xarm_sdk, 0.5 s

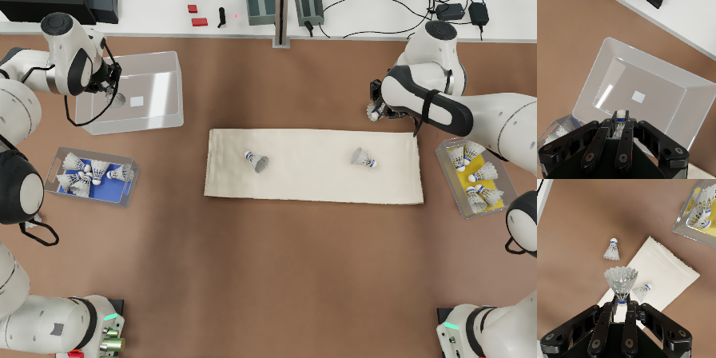R 599 -287 179, -2 11 -99, -80 -60 -5, 22. L 682 535 161, 11 5 -99, 55 -84 1, 20. Camera 11 14 1241, 33 2 -94, 2 -100 -1
right.set_servo_cartesian([598.7, -287.4, 179.3, -177.2, 6.0, -52.7])
right.set_gripper_position(207)
left.set_servo_cartesian([681.7, 534.8, 161.4, 179.2, -6.8, 33.2])
left.set_gripper_position(190)

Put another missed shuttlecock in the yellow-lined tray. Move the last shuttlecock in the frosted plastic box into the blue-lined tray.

right.set_servo_cartesian([523.9, -463.6, 185.0, -178.4, 11.9, -58.3])
right.set_gripper_position(0)
left.set_servo_cartesian([513.3, 540.1, 163.5, 180.0, -6.9, 39.9])
left.set_gripper_position(0)
